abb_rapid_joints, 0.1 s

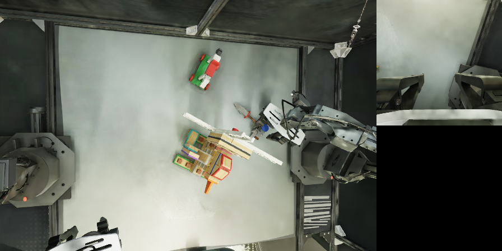R joints -33 -4 42 11 58 92, 104 -229 53, -21 2 -98, 64 76 -12, 53. L joints -32 -30 35 -1 85 48, -98 297 198, -5 -1 -100, -23 97 0, 50. Camera 144 198 711, -3 -24 -97, 1 -97 24
T_ROB_R: MoveAbsJ [-33.2,-3.5,42.2,11.3,57.8,92.2], vmax, fine, tool0;
T_ROB_R: g_MoveTo 53.1;
T_ROB_L: MoveAbsJ [-31.6,-30.1,34.7,-0.8,85.0,47.8], vmax, fine, tool0;
T_ROB_L: g_MoveTo 49.5;

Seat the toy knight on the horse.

T_ROB_R: MoveAbsJ [-32.2,-1.3,43.9,12.3,53.8,91.1], vmax, fine, tool0;
T_ROB_R: g_MoveTo 54.4;
T_ROB_L: g_MoveTo 50.0;
